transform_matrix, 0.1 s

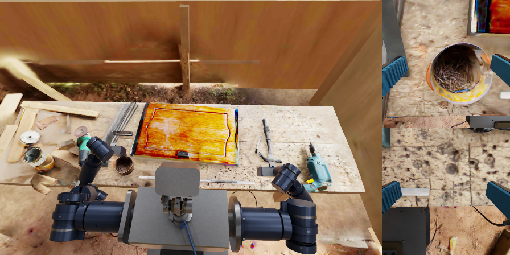R 307 -426 121, 31 2 -95, 0 -100 -2, 92. L 393 427 111, 27 0 -96, -1 -100 -1, 92. Camera -130 -48 1226, 55 4 -83, 5 -100 -1
right matrix: 0.952 -0.003 0.305 0.307 -0.010 -1.000 0.021 -0.426 0.305 -0.023 -0.952 0.121; gripper: 0.092
left matrix: 0.964 -0.009 0.265 0.393 -0.011 -1.000 0.005 0.427 0.265 -0.007 -0.964 0.111; gripper: 0.092

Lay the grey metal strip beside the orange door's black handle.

right matrix: 0.952 -0.103 0.288 0.306 -0.105 -0.994 -0.009 -0.418 0.287 -0.022 -0.958 0.118; gripper: 0.052
left matrix: 0.964 -0.091 0.249 0.389 -0.090 -0.996 -0.015 0.417 0.250 -0.008 -0.968 0.109; gripper: 0.052
